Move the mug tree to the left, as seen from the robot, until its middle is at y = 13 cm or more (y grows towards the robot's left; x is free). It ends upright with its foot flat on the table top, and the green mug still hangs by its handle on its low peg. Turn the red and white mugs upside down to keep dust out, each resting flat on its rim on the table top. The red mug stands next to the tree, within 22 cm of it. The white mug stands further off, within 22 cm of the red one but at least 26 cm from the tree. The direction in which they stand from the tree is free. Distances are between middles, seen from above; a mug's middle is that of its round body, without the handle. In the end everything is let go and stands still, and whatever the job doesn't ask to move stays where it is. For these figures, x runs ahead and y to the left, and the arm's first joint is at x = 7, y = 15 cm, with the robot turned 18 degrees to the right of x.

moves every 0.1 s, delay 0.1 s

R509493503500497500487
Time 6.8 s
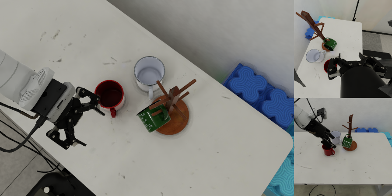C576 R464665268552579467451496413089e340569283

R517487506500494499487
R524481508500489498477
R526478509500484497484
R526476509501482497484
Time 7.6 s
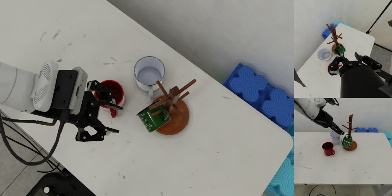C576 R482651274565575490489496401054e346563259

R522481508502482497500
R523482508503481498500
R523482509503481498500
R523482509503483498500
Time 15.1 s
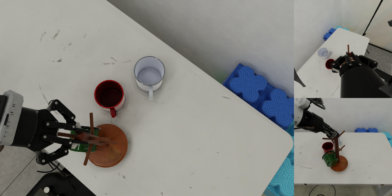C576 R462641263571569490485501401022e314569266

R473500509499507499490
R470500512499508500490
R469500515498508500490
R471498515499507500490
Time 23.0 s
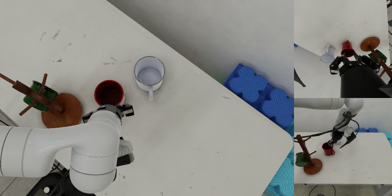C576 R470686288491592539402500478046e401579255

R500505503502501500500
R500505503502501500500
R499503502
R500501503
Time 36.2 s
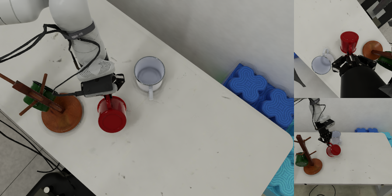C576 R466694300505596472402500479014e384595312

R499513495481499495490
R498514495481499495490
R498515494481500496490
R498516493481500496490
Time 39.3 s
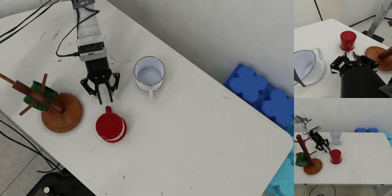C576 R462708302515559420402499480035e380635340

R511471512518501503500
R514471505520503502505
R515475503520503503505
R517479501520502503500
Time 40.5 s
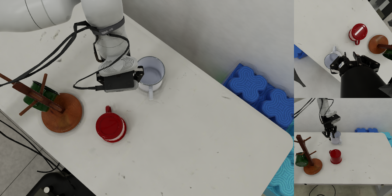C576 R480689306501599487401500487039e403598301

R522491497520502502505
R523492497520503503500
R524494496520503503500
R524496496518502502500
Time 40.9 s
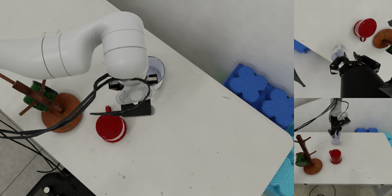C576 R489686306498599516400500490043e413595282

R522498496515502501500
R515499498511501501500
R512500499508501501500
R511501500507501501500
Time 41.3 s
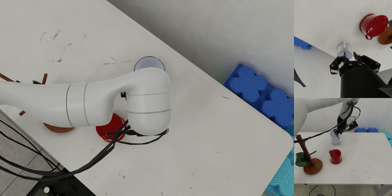C576 R497685305497594535400500492043e421598267

R510501499506500500500
R507501499505500500500
R504500500
R503501501502500500500
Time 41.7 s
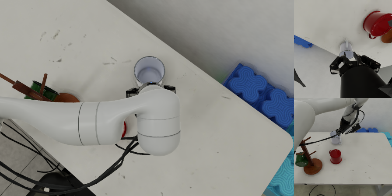C576 R500686304497591542400500493043e425600262

R504502502502500500500
R504503501503500501500
R504503501503500501500
R504503500503500500500
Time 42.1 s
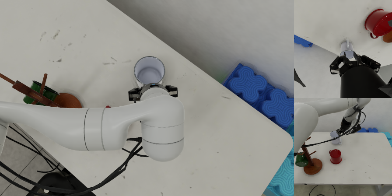C576 R502686305497589545400500493043e426602260

R502501501
hold
hold
hold
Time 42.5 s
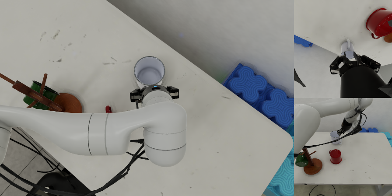C576 R503687305497588547400500493043e427603259

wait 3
R499512495
R499523490
R498529487500502501500
R499530486
R498529491
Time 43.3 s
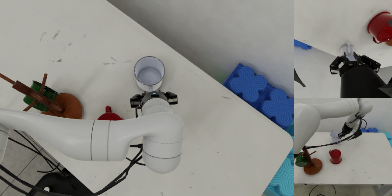C576 R502696302497588547400500493043e427602258

R498528496
R498526502
R498523506
R498519508e502505513
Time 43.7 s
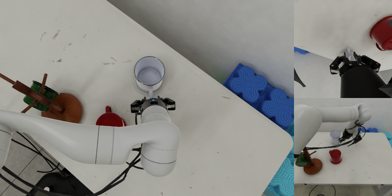C576 R502706301497588547400500494043e428603258

R499517508e502505513
R499516505499501500487
R499513504499501500487
R499507503499500500461
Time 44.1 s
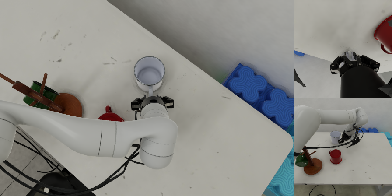C576 R502712304498588547400500495036e428605262

R500502502500500500467
R500501500500500500481
R500501500500500500487
R499490498496499500487
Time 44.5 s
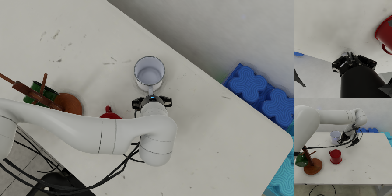C576 R502713304498588547400500495014e428605263

R498480497492498500487
R497474497487495498490
R496473497484493497490
R494476498483492497490
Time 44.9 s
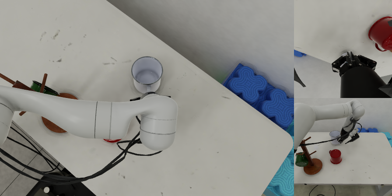C576 R500707302496594533400499491014e426604270

R494479499483492496490
R494482501483492496490
R493483503483492496490
R493485504483492495490
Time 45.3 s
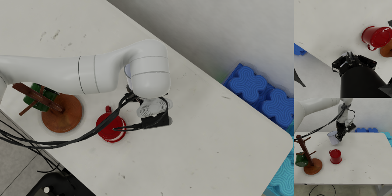C576 R496698301498600505402499479014e420605285

R493485505483492495490
R492485507483492494490
R492487509483491494490
R490487511483491494490
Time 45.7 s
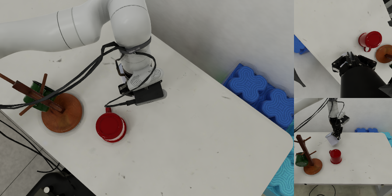C576 R493693302505599484405500469014e412606299

R490488511484492493490
R489488513484492492490
R488489513484492492490
R488490515484492492490
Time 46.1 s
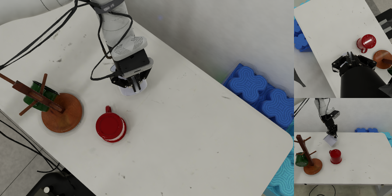C576 R489689306517591463409500458014e399609315

R488492516484492491490
R487493518484492491490
R486494518484492491490
R486496519485492490490
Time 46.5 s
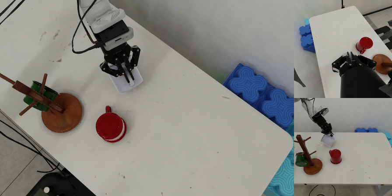C576 R484686313532578446414500448014e383615329

R486497519485493490490
R491498512491495494490
R493501510493496495490
R494498507492497493490
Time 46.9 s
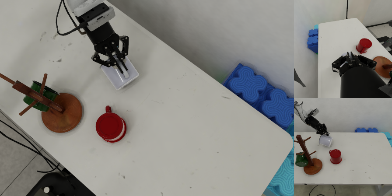C576 R479686319545564438419499441014e368624339

R493500510493496494490
R495503508495497496490
R497501504495498496490
R498501503496498497490
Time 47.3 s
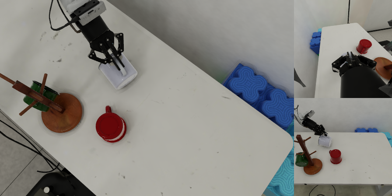C576 R477688323552555435422500438014e361630344

R498502503497499497490
hold
R501499500
R501500500
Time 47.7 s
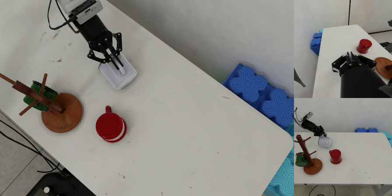C576 R476689324553553434422500437014e358632345

R501501500
R501502500
hold
hold
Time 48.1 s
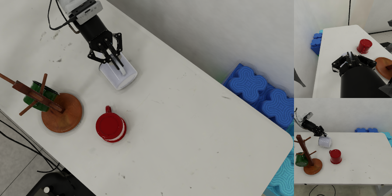C576 R476690324554552434422500437014e358633345

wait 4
R500500500499500500514
R500500500499500500510
R501502499506500505508
R502502498513500510500
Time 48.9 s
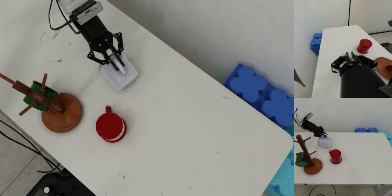C576 R476691324553553434423499437023e359632344

R504496495516501512500
R504495495516501512500
R503497497516501512500
R502498497516501512500
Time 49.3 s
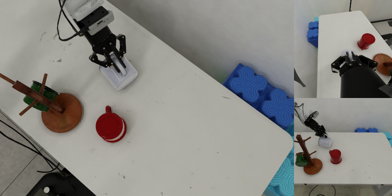C576 R477693323540577450423499437023e368617335

R502498498515500512500
R501498499515500512500
R499498502516501512500
R498497503516501512500
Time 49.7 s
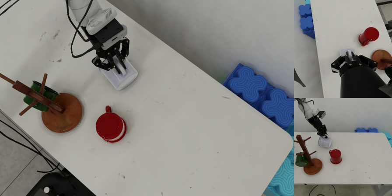C576 R476694323524592469423499436023e380605323

R497496504516501512500
R497496505516501512500
R497496505516500512500
R497497505516500512500
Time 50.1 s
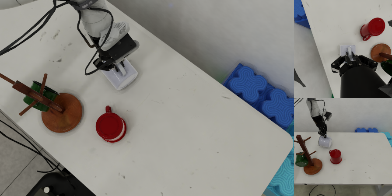C576 R474693326509599488423499437023e391599311

R497497505515500513500
R497497504515500513500
R497499504516500513500
R496499504516501513500
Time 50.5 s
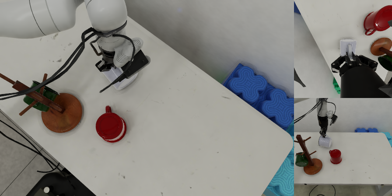C576 R472693328491599511423500436023e405597296

R497499504515501513500
R497499504515500513500
R497499504515500512494
R497499504515500512494
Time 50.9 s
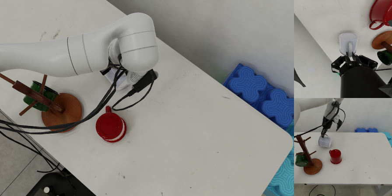C576 R470692331473591532423499437022e419602282

R498499502509500507478e520513476
R501501498503500502481e508504487
R499490501497500497487
R498482502493500494487
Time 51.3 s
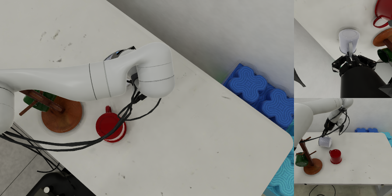C576 R470692331466585541422499437014e425605275

R497481504490499490487
R497484505488499488490
R497490504486499487490
R497494504486499487490
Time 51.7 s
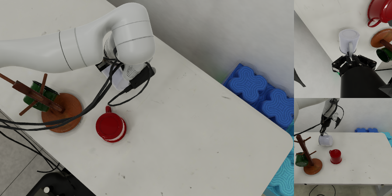C576 R469688332478594526422499437014e415599285

R497497503485499487490
R497498502485499487490
R498500503486499487490e463495533
R499501502486499487490e463499532
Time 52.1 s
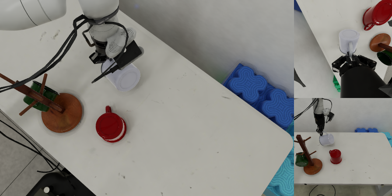C576 R468689332495600505423499437014e400595300

R500503502486499487490
R501505502485499487490
R501506501485499487490
R502508500485499487490
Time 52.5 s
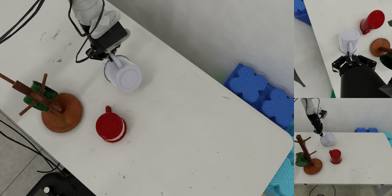C576 R469692333515597482423500436014e384599316

R503509499485499488490
R503510500485499488490
R504512500485499487490
R505513499485498487490
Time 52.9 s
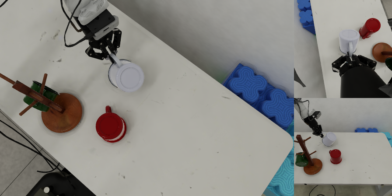C576 R470696333529589464423500436014e374608328

R506513498485498487490
R506514498485499487490
R507515498485499488490
R508517498485499488490
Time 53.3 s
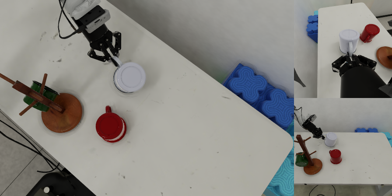C576 R473703331546570446423500436014e364624340

R508516498487499489490
R505515499490499492490
R504509500493499495490
R504505500495499496490
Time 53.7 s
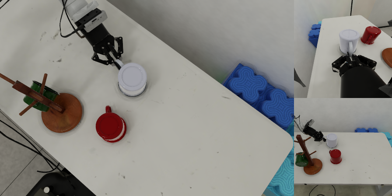C576 R475710330553556437424500435014e362638346

R504503499496500496490
R503503499496500497490
R503501500497499498490
R502498500
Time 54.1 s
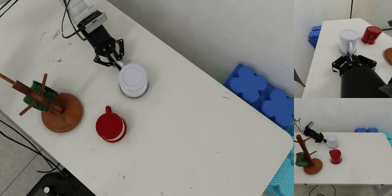C576 R476714330555552435424499435014e362643347

R502497500
R502498499
R502500500
R501501500
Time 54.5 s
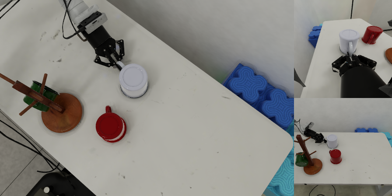C576 R476714330556551435424499435014e362644348

hold
hold
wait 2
R501499500500500499523
R501499500500500499523
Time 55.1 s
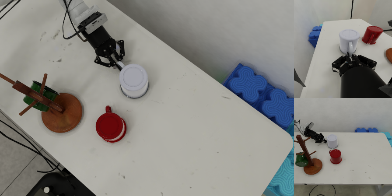C576 R476714330556550435424500435017e362644348

R500499500499500500519
hold
R494494507
R488488513
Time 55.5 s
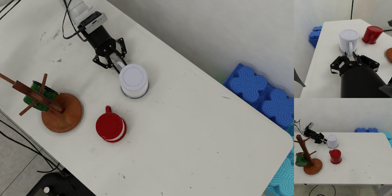C576 R476714330556550434424499435036e361644348

R485480520
R483475522
R485469520
R487467518
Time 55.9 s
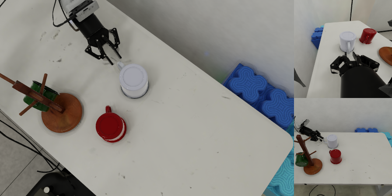C576 R470706337556550434424499435036e360643348

R490467514
R491468512
R495481507
R499493503
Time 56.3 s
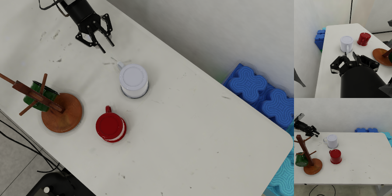C576 R465694343556550434424499435036e360640347

hold
hold
hold
hold
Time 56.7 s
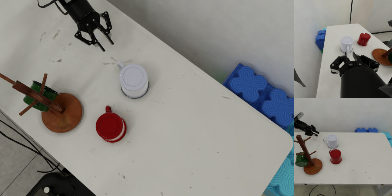C576 R465693343556550434424499435036e360639347

hold
hold
hold
hold
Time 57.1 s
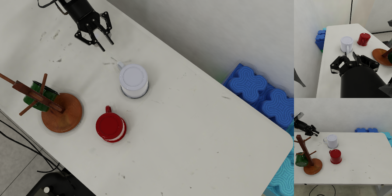C576 R465693343556550434424499435036e360639347

hold
hold
hold
hold
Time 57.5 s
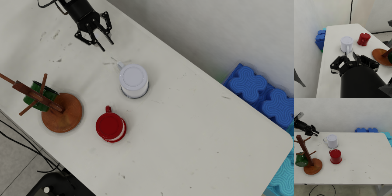C576 R465693343556550434424499435036e360639347

done
